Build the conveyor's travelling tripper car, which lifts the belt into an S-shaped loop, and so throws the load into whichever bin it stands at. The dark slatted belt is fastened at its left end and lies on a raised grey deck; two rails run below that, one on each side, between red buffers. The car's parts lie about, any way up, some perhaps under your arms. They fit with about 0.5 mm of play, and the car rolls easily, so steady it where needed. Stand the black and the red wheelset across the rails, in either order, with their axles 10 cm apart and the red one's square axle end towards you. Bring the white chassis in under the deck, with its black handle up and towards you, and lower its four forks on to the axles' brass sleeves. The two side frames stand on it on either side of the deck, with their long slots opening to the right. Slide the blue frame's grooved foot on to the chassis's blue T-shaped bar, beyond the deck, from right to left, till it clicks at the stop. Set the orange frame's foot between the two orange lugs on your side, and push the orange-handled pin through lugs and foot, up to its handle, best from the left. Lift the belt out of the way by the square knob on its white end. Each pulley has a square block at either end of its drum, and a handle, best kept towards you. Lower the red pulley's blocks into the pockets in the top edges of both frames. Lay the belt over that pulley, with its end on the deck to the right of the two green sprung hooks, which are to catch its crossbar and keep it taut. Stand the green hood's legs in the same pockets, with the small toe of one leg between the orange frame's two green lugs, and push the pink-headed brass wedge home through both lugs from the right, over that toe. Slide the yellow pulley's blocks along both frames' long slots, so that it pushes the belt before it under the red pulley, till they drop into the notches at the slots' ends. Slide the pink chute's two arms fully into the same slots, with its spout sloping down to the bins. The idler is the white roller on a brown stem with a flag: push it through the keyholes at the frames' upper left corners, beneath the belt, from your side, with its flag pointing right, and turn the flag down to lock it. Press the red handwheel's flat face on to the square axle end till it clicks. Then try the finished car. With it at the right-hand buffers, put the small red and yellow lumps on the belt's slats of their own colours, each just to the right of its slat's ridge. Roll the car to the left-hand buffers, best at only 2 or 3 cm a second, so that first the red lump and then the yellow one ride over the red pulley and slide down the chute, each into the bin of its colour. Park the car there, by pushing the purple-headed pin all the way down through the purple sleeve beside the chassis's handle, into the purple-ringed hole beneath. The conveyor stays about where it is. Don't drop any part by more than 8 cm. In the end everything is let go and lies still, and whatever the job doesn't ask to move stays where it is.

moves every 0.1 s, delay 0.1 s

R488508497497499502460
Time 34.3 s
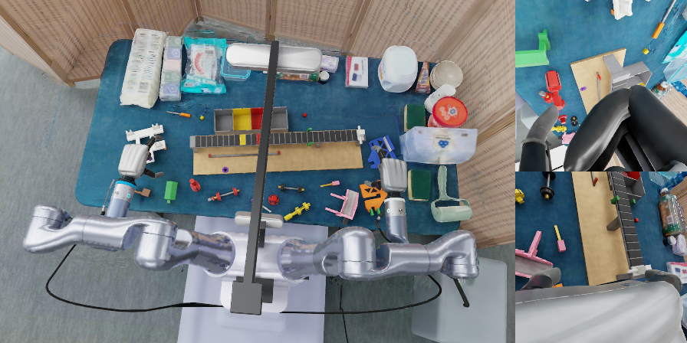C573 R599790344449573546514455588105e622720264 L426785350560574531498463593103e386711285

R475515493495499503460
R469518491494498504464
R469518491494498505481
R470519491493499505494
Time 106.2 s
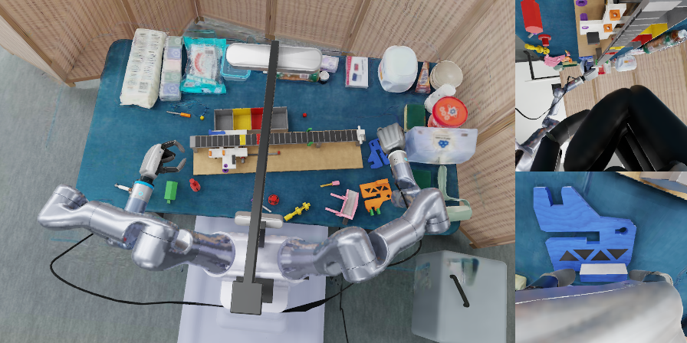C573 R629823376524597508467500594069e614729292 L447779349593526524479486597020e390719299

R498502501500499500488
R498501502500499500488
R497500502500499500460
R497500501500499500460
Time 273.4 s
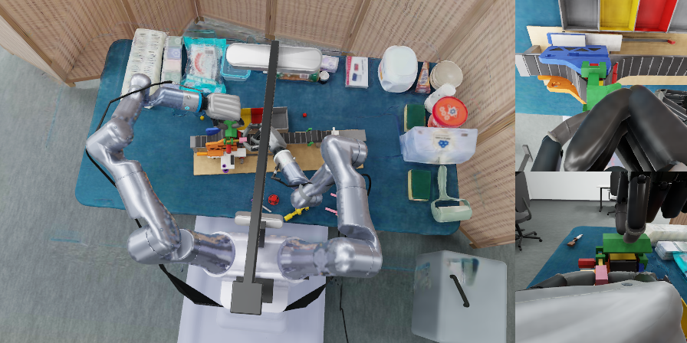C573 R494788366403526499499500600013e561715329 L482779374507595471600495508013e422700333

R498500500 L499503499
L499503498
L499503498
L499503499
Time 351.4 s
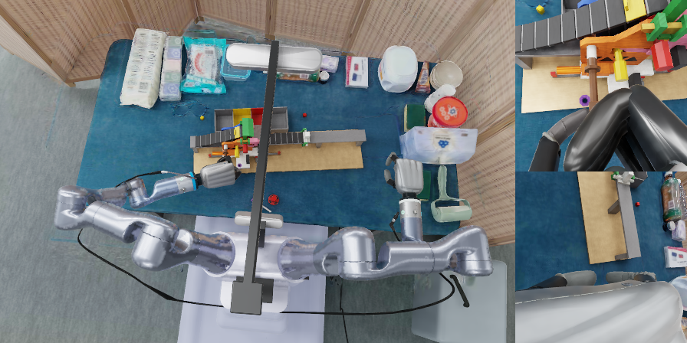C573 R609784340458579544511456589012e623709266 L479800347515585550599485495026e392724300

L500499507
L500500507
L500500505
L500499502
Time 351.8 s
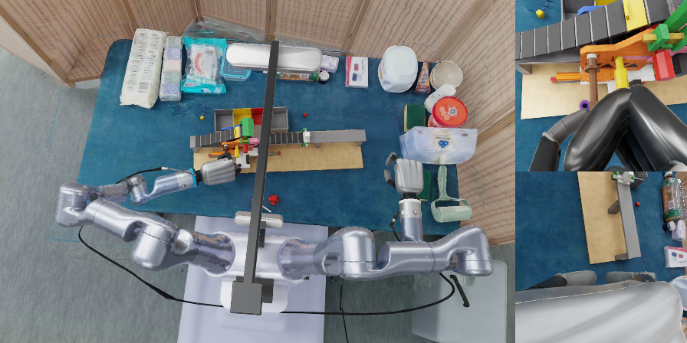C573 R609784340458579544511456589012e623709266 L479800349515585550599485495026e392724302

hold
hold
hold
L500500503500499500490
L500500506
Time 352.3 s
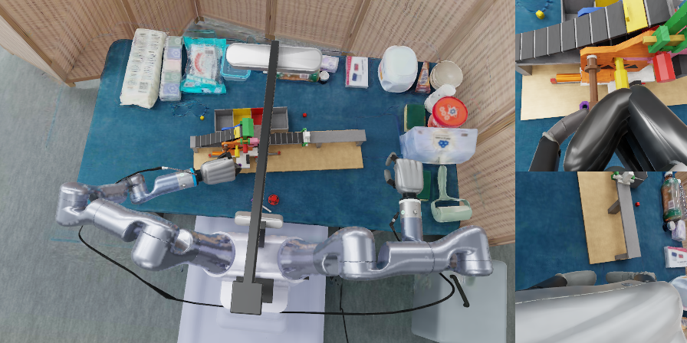C573 R609784340458579544511456589012e623709266 L479800350515585550599485495026e392724302

L499500506
L499500507
L499500509
L499500508
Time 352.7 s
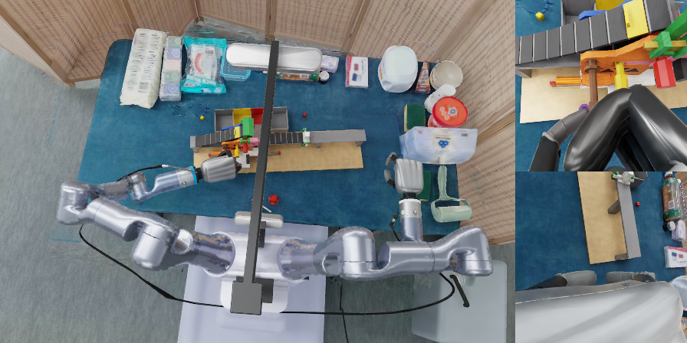C573 R609784340458579544511456589012e623709266 L479800352515585550599485496026e393724303

L499500504
hold
hold
hold
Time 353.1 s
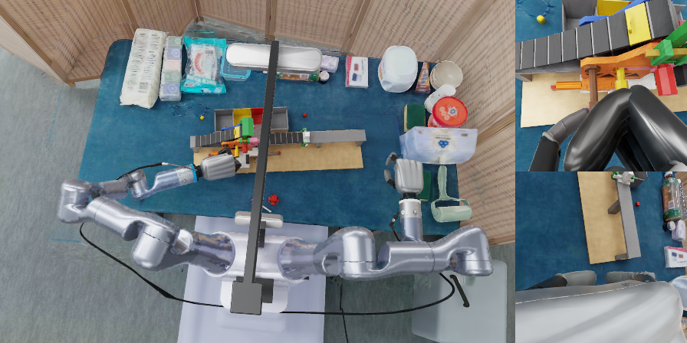C573 R609784340458579544511456589012e623709266 L479800353515585550599485496026e393724304

L500500501
L500500502
L500500502
hold
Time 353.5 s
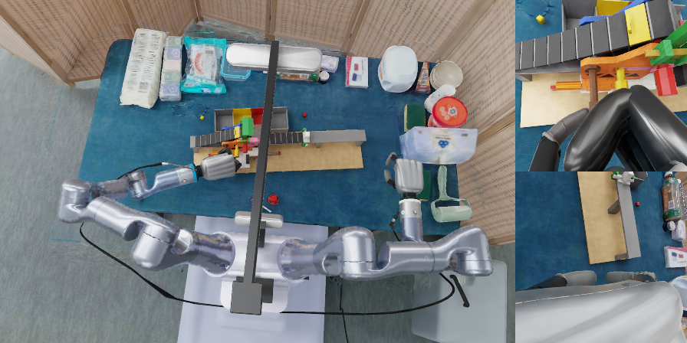C573 R609784340458579544511456589012e623709266 L479800353515585550599485496026e393723304

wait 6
L499500501500500508490
L499501500500500515490
L499501500500500518490
L499501500499500518490
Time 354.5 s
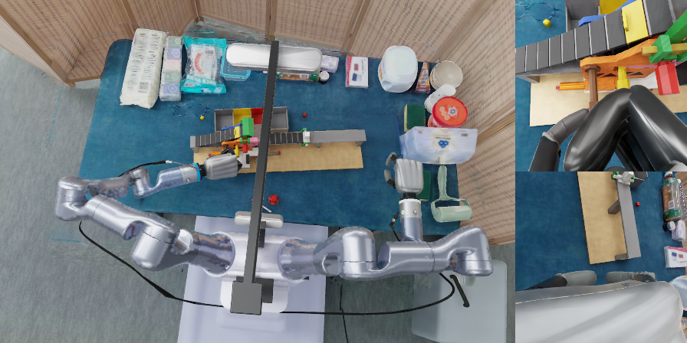C573 R609784340458579544511456589012e623709266 L479801353504586550600498496026e393720305

L499501500499500518490
L499501500500500519490
L499501501500500511490
L499500501500500503490
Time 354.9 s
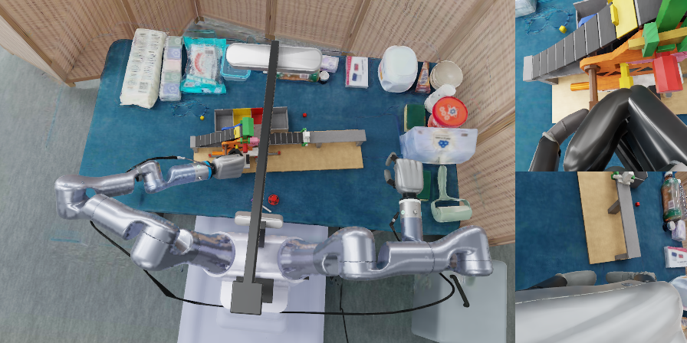C573 R609784340458579544511456589012e623709266 L480801353483585550597522496026e393719305

hold
hold
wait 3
L499501500500500508490
L499501500500500516490
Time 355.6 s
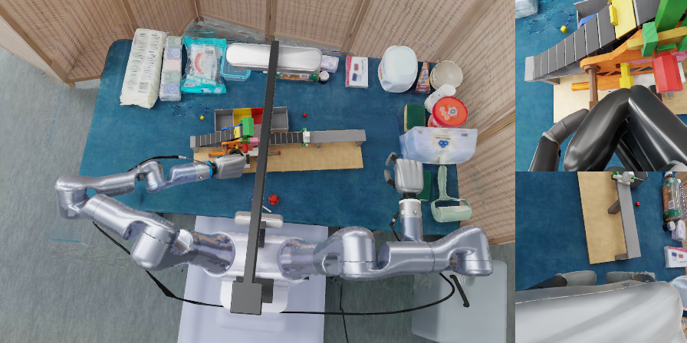C573 R609784340458579544511456589012e623709266 L479801353480585550597525495026e394720306

L499500500499499518490
L499500500499500518490
L499501500500500519490
L499501500500500519490
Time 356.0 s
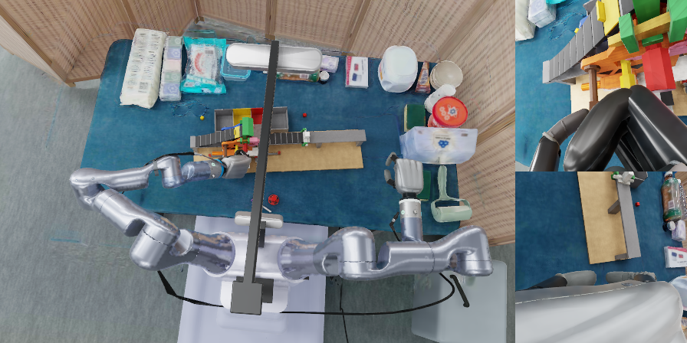C573 R609784340458579544511456589012e623709266 L479801353457576548586551496026e402726315

L499501500500501519490
L499501500500501519490
L498502500500500519490
L496502500499500519490
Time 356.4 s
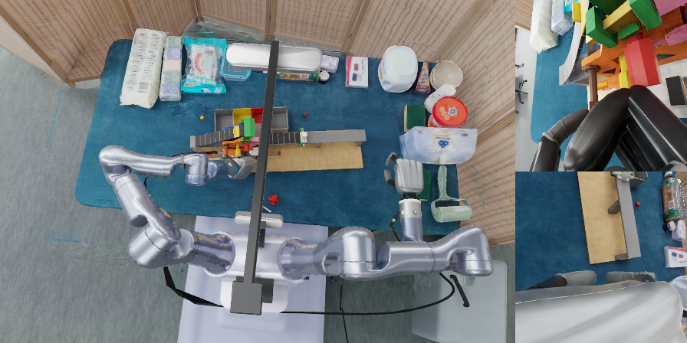C573 R609784340458579544511456589012e623709266 L480801353440563549570571495026e419726329

L495502500499500520490
L496501500500500520490
L496501500500500519490
L497501500500500519490
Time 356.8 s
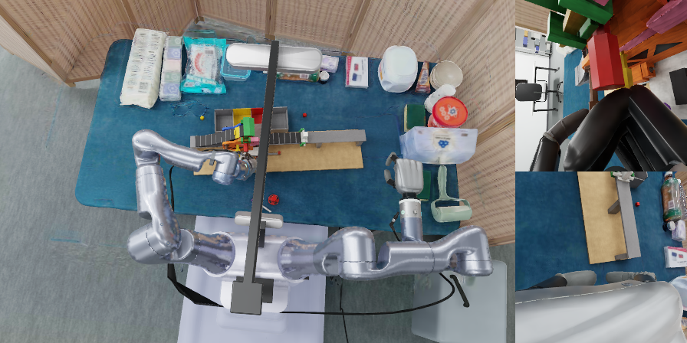C573 R609784340458579544511456589012e623709266 L479802353427548548552585494026e436724337

L497501500500500519490
L496501501500500520490
L496501500499500519490
L497501500499500519490
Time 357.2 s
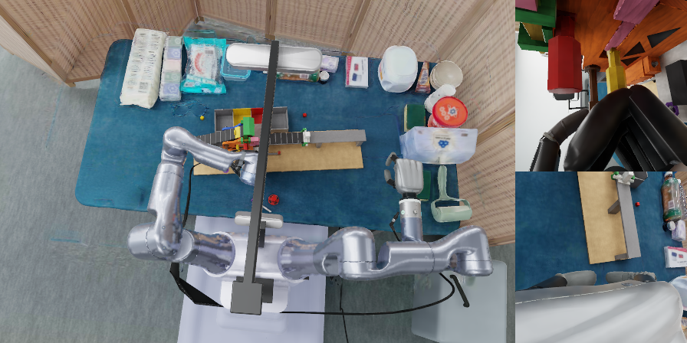C573 R609784340458579544511456589012e623709266 L479802353417527548528596494026e454724338

L497500500500500512490e527500495
L498500501501500504490
L498500501
hold
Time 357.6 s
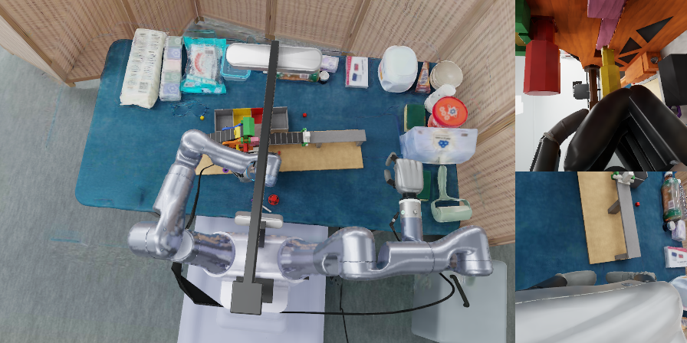C573 R609784340458579544511456589012e623709266 L479802353414517548515599493026e464724337

hold
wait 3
R486505499498495500526 L498500500500500501514
R472510497495490500526 L498500500500500501510
R468512496494488501515 L498500500500500501510
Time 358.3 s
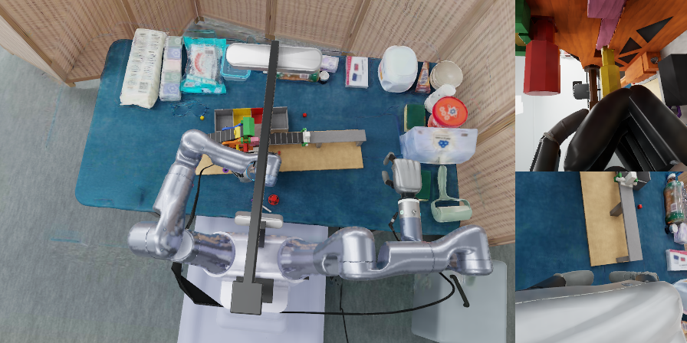C573 R604786340455581539505459591029e623709267 L478802353414516548515599493027e464724337

R470512496494488501505 L499500499500500501515
R468514496493488501500 L501500498500500500514
R471512496494489501500 L501500497500500500508
R471511496494489500500 L509497493
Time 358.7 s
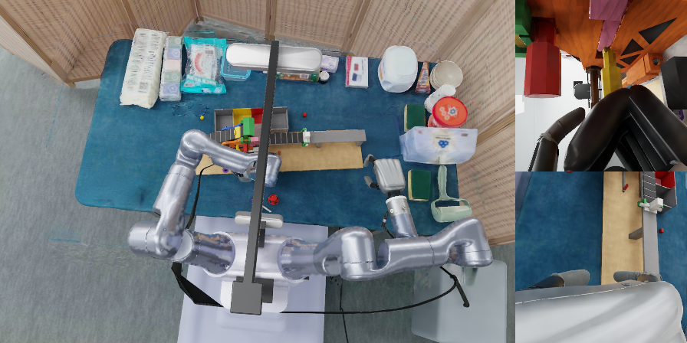C573 R593790339449582526493466594030e623708271 L478802353414516548515599494037e465724337

R469513496494488500500 L517494490
R472511496495489501500 L518494490
R474511496494490501500 L510482494501502496500
R473511496494489501500 L504469496503503493500
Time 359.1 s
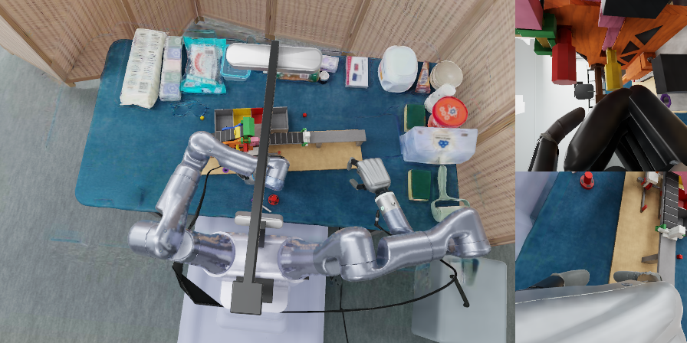C573 R580795337446583510477474594030e622708277 L484798350414517549516598494037e468721336

R470511496494488501500 L502463499504504492500
R483508497497493500500 L502478499502503496500
R483507497497493500500 L501478500502502496500e492480503
R478510497495491500500 L500470499503503494500e488473504
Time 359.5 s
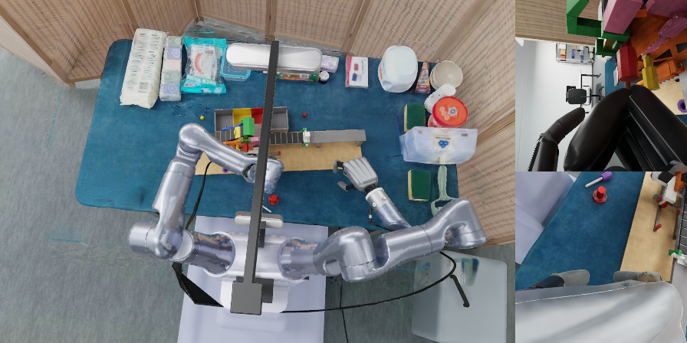C573 R572798336444583499467478592030e621708282 L484788350418521553523597498037e464715338

R472511497494489501500 L501463502504505492500
R482508497496493501500 L501476500502503495500
R482508497496493500500 L500476500502502495500
R477510496495491500500 L500469499503503493500
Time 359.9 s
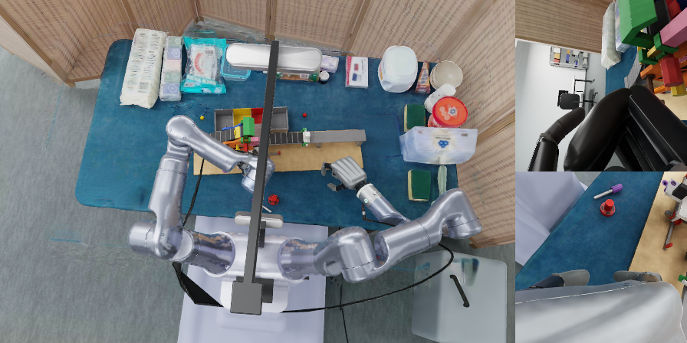C573 R563802335444582486455484588030e619709288 L484775350423526558532595500037e459705339

R472510497495489501500 L500463501504504492500
R483508497496493500500 L500476500502503495500
R483508497496493500500 L499476500502502494500e485477496
R477510497495490500500 L498469500503503493500e478472494
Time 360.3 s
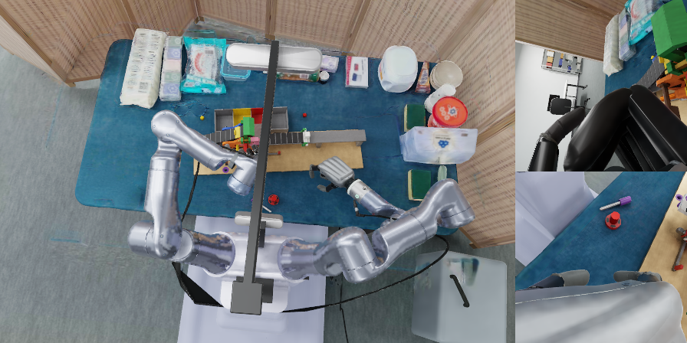C573 R555805334445580476447489584030e616710294 L484764350427530562539592503037e453698339

R471511496495488500500 L499463502504504491500
R482508497497493500500 L500477500502503494500
R482508497497493500500 L498477501502502493500
R476510497495491501500 L495470500502503490500
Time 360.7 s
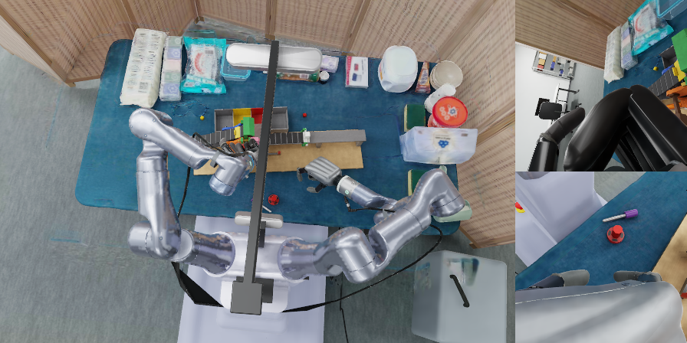C573 R546808333449578465437493577031e612712300 L483753351433534566548588504037e444689336

R470511496495488501500 L494463502503504488500
R482508498497492500500 L497477501502503492500e469486486
R481509497497492500500 L494480501500502491500e462492482
R473513496495490500500 L489476501499503488500
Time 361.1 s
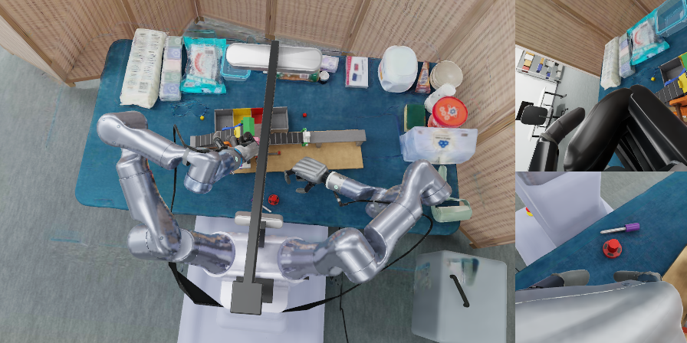C573 R536812333452575454428496569031e607714308 L481742351441540570559581504037e429684331

R470513495495488500500 L487473502500501486500
R477516491497492500500 L484478502498502484500
R482518488498495499500 L480483503497503482500
R489512490498498500500 L485489502497500487500
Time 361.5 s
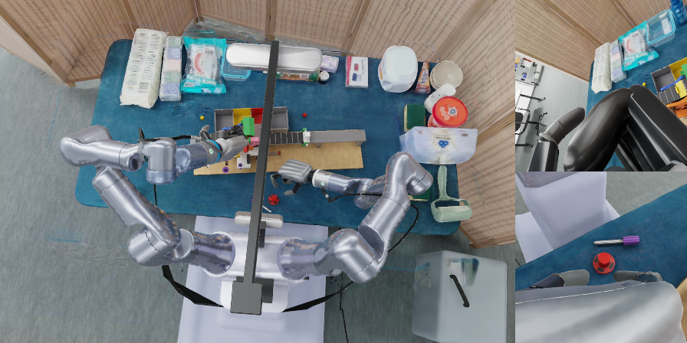C573 R525819329459571443420500559031e599719314 L473732352455553572575566498037e408692321

R496504498 L486495501496499489500e476528482
L485498501496500489500e477533480
L484498502495499488500
L489498501496500491500
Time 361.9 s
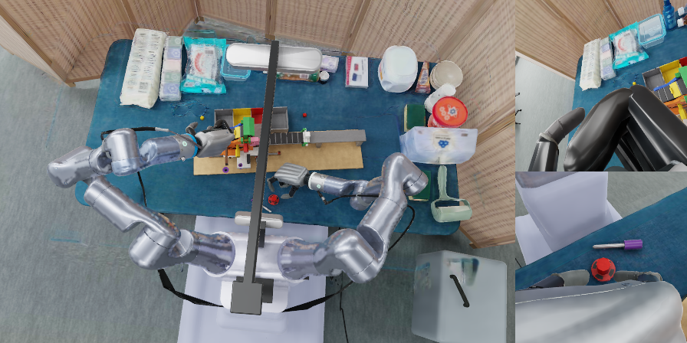C573 R524820328459571443419500559031e598721314 L468731353462561569582556495037e398703314

L491499500497499492500
L492500499497498493500
L492500499497498494500
L493499499497499494500
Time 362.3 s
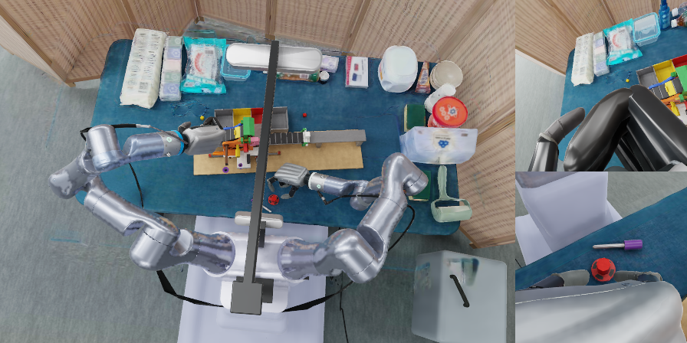C573 R524820328459571443419500559031e598721314 L464731353468568566588547494037e395712310

L493500499497499494500
L492500499497498494500
L495500499498499496500
L498499499
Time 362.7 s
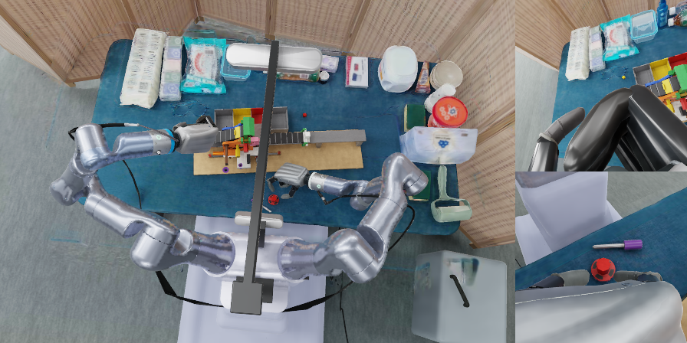C573 R524820328459571443419500559031e598721314 L462731353472572563591541494037e394716307

hold
hold
hold
R497504497
R495506495
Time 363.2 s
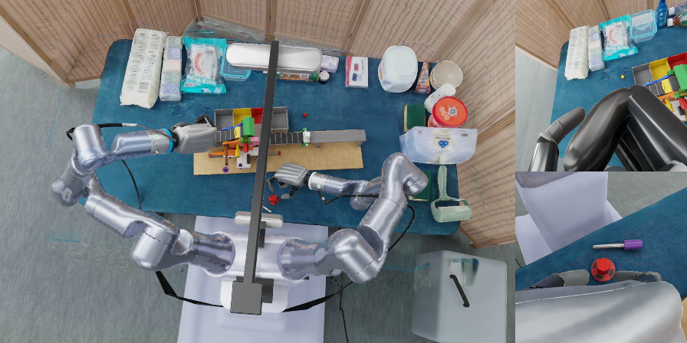C573 R523820328459571443419500559031e598722314 L461730353473573563591540493037e394717307

R496506494
R497505496
R497506496
R497506496
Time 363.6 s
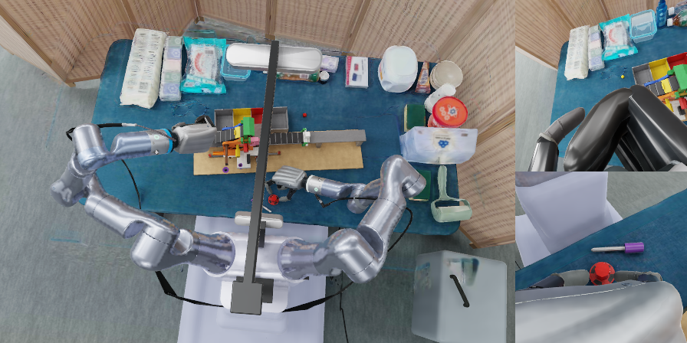C573 R522822326459571443419500559031e598724314 L461730353473573563592540493037e394717307

R498506495
R499503497
R499502498499500499488
R499502499500500499488
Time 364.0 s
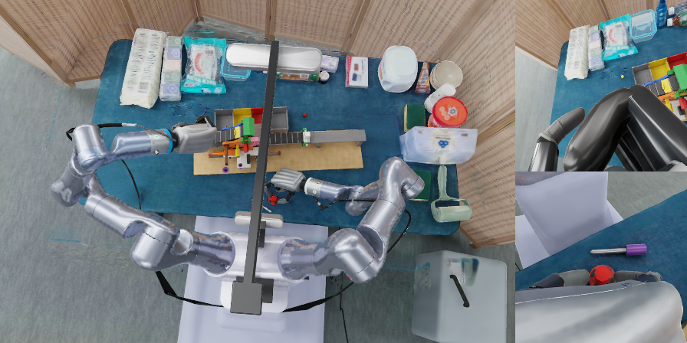C573 R521824325459571443419500559030e598726313 L461730353473573563592540493037e394717307

R499502499500500500472
R500501499499500500478
R501501499499500500485
R501501499500500500485
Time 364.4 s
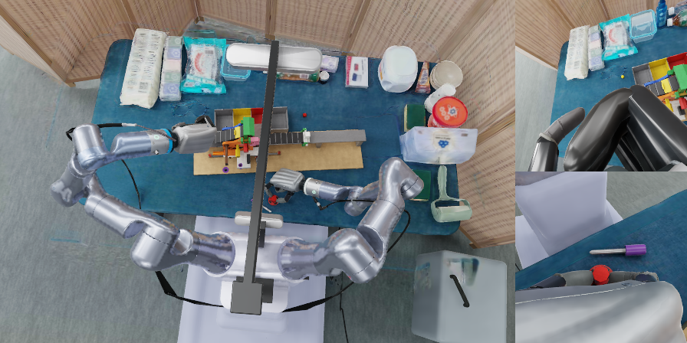C573 R521824325459571443419500559018e598727313 L461730353473573563592540493037e394717307

R501501499500500500485
hold
hold
hold
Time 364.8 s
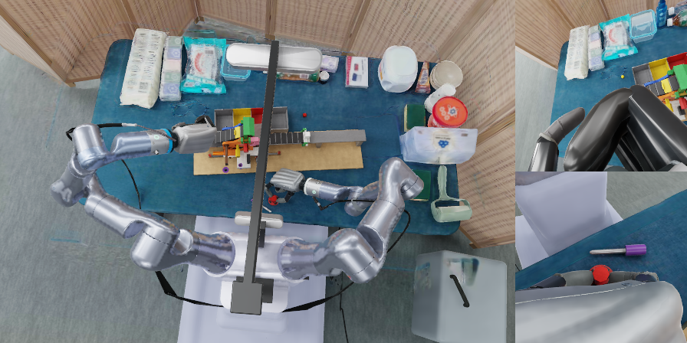C573 R521824325458571443419500559018e598726313 L461730353473573563592540493037e394717307

hold
R500487501502498498490
R499474502504497498490
R494476509510496497490
R493488511514494494490
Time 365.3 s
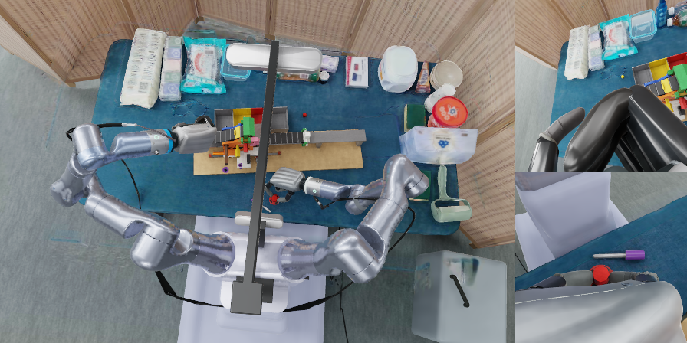C573 R521819325463575446417500556018e599722313 L461730353473573563592540493038e394717307

R491495510514494494490
R492497511515493494490
R492497509515493494490
R491497508514493495490
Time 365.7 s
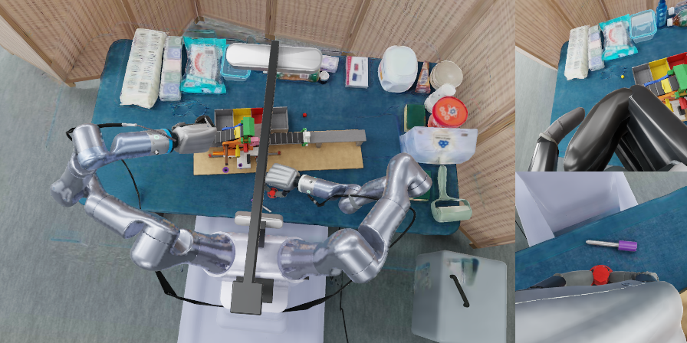C573 R519817329478590462411497545018e600720313 L461730353473573563592540493038e394717307

R491497508514494495490
R492497509515493494490
R491496509514493495490
R491497510515493495490
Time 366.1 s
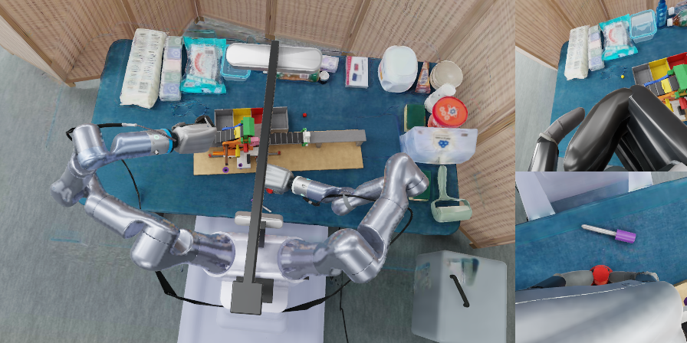C573 R517817333491598481406498534018e598722314 L461730353473573563592540493038e394717307

R491498509515494494490
R492498507515494494490
R492498507514493494490
R493499508514493494490
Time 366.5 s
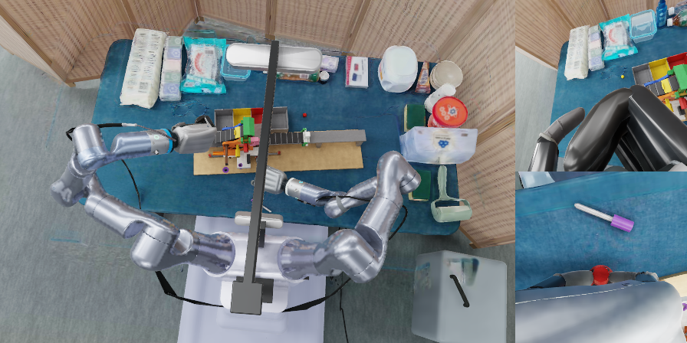C573 R514817336502600504403501523018e595724316 L461730353473573563592540493038e394717307

R492498508515493494490
R493498508516493494490
R493499508515493494490
R493499509515493494490
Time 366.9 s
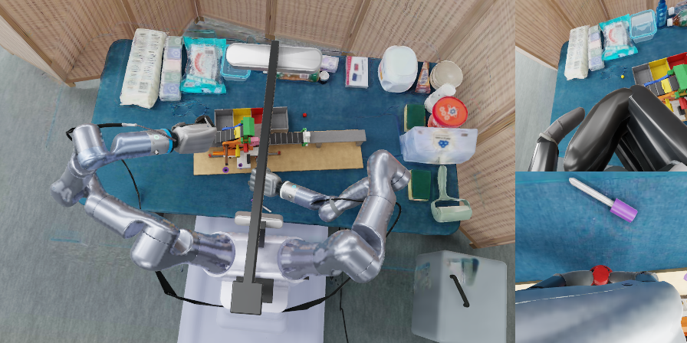C573 R512817340510596527401507513018e590727319 L461730353473573563592540493038e394717307

R493499509515493494490
R493499509516492494490
R493499509516492494490
R493499510516493494490
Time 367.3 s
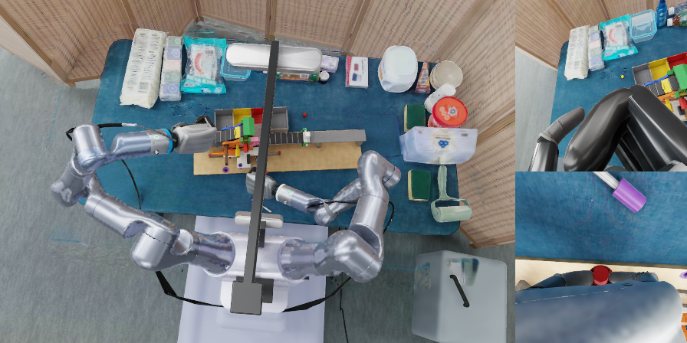C573 R509817343515586549401515504018e585730320 L461730353473573563592540493038e394717307

R493499510515493493490
R493499510515493493490
R495502510510495496490
R497505507504498499490
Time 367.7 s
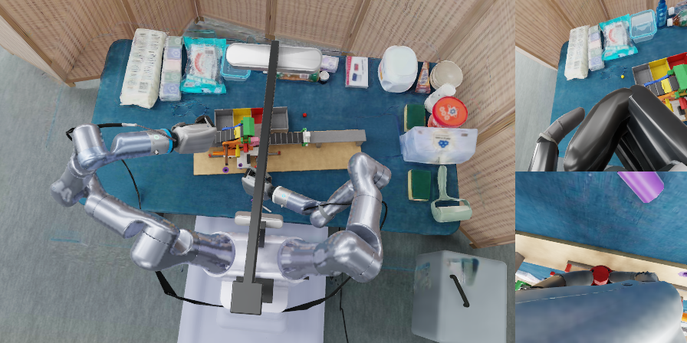C573 R507817347516572568403524498018e580734321 L461730353473573563592540493038e394717307

R498505507
R498505505502499500490
R498504505
R498504505502499500490
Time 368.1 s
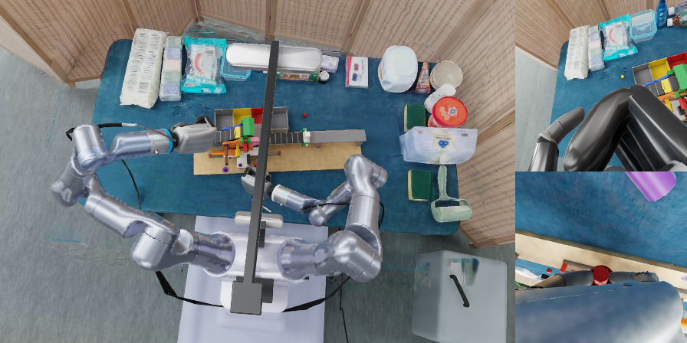C573 R506819349516569570403526497018e579735320 L461730353473573563592540493038e394717307

R499503505
R499502503
R499500501
hold
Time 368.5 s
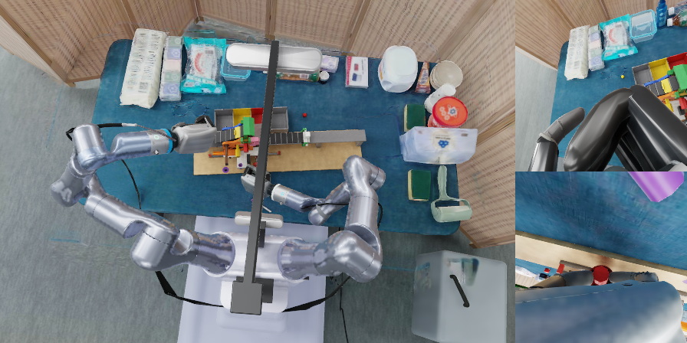C573 R506821351516568572403526496018e578737320 L461730353473573563592540493038e394717307

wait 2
R499500500500500505490
R500501500499500511490
R501502501500499513490
R501501501500498513490
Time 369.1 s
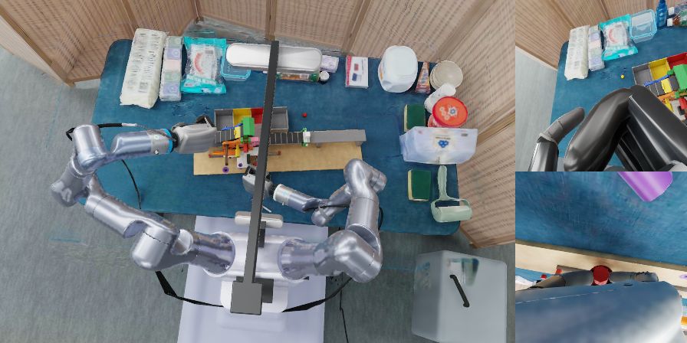C573 R506821350508571570401515496018e579739318 L461730353473573563592540493038e394717307

R500500500501499507490
hold
hold
hold
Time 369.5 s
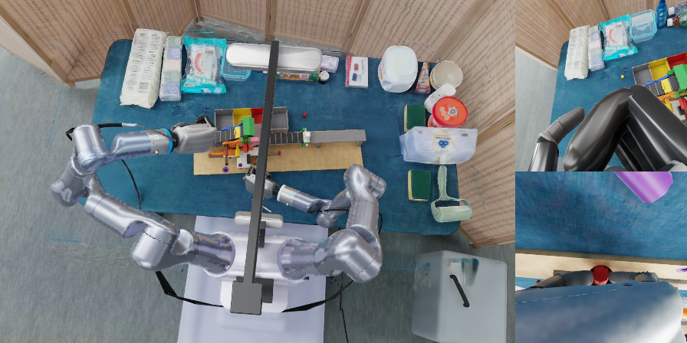C573 R506822350502571570400507495018e580743315 L461730353473573563592540493038e394717307

hold
R500501501
R500503501
R500502501
hold
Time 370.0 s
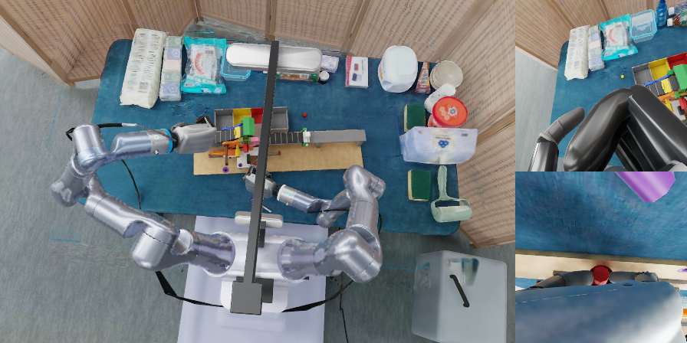C573 R506822351502571571400507495018e580743315 L461730353473573563592540493038e394717307

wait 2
R500501500
R500502500
R500502499
R500502499
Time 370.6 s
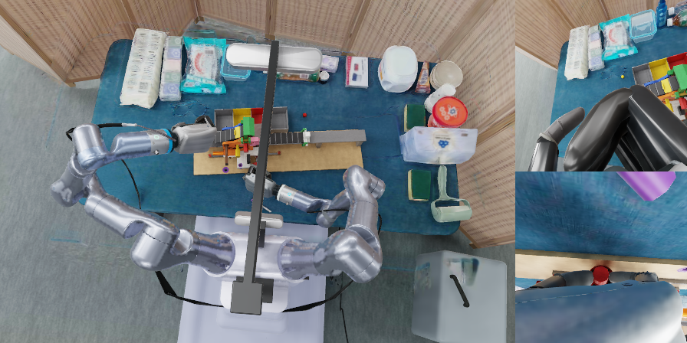C573 R506822351501570571400507495018e580744315 L461730353473573563592540493038e394717307

R500502499
R501502499
R501502499
R501502499
R501502499
R501502499
hold
R500499502
R500497504
R500497506
R500497507
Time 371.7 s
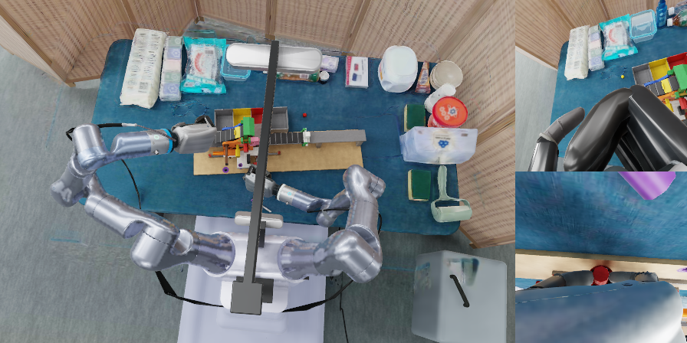C573 R506822351501571570400507495018e580743315 L461730353473573563592540493038e394717307

R500498506
R500498504
R499497503
R499497503
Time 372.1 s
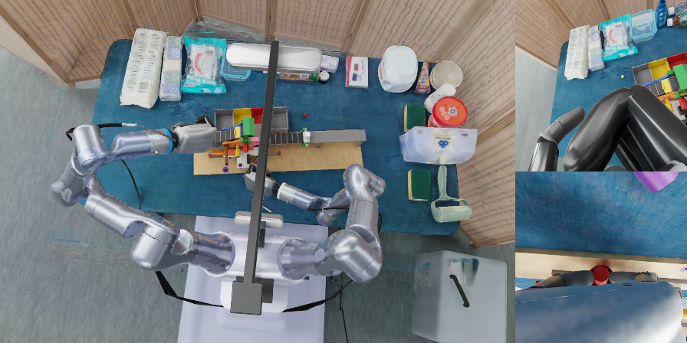C573 R506822352501571570400507495018e579743316 L461730353473573563592540493038e394717307

R499498503
R500498503
R500498503
R500498502
R500498502
R500499502
hold
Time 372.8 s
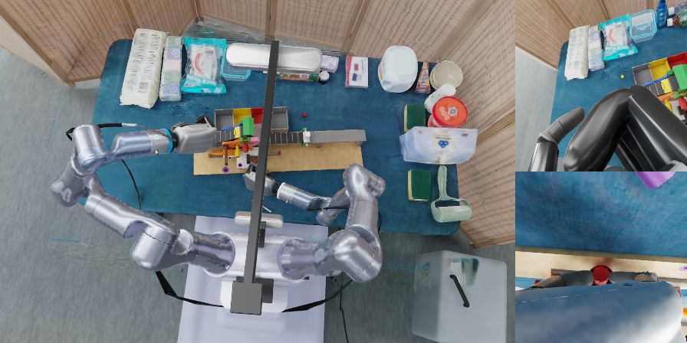C573 R506822353501571570400507495018e579743316 L461730353473573563592540493038e394717307

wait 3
R500500499
hold
R499500499
R499500498
